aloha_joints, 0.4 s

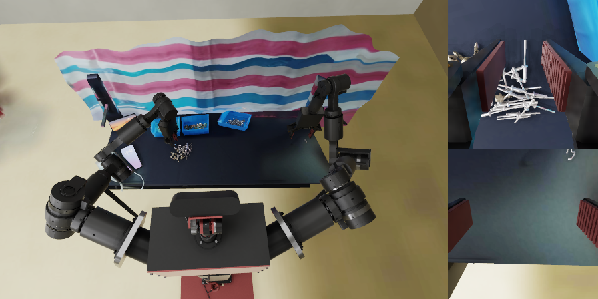R joints -69 60 125 -111 45 143 16, 439 -434 143, -1 0 -100, 1 -100 0, 86. L joints 29 88 -61 -68 -42 108 -127, 497 190 35, 0 0 -100, 94 -35 0, 33. Camera -195 -32 1288, 45 -3 -89, -4 -100 1
[0.499, 1.529, -1.071, -1.190, -0.726, 1.884, -2.222, 0.38, -1.211, 1.053, 2.177, -1.929, 0.785, 2.491, 0.278, 1.00]

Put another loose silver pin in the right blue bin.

[0.509, 1.535, -1.062, -1.183, -0.715, 1.864, -2.220, 0.12, -1.211, 1.053, 2.177, -1.929, 0.785, 2.491, 0.278, 1.00]
